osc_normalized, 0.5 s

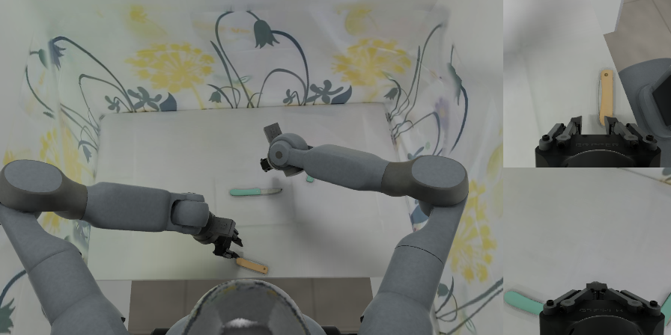R 557 -86 70, 32 6 -94, 35 -93 6, 0. L 285 16 47, -10 -41 -90, -96 27 -1, 32. Camera 18 3 1237, 41 -2 -91, -1 -100 2

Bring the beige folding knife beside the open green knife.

[0.073, 0.014, 0.005, -0.007, -0.010, 0.141, 1.00, -0.090, -0.010, -0.064, 0.008, 0.010, -0.045, 0.37]
